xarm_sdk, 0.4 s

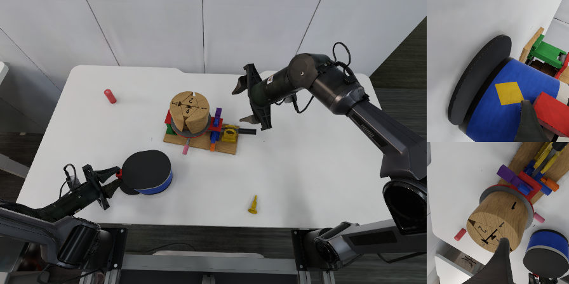R 341 -83 278, 26 46 -85, -87 -28 -41, 71. L 201 305 80, 70 -60 -39, 55 10 83, 39. Camera -12 3 765, 44 -2 -90, 0 -100 2
right.set_servo_cartesian([340.8, -83.3, 278.3, -154.3, 19.1, -63.5])
right.set_gripper_position(607)
left.set_servo_cartesian([201.1, 304.8, 79.9, 115.3, 23.2, 60.2])
left.set_gripper_position(335)

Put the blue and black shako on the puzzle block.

right.set_servo_cartesian([340.9, -83.4, 278.3, -154.2, 19.0, -63.5])
left.set_servo_cartesian([200.9, 302.8, 79.7, 115.3, 23.0, 59.7])
left.set_gripper_position(0)
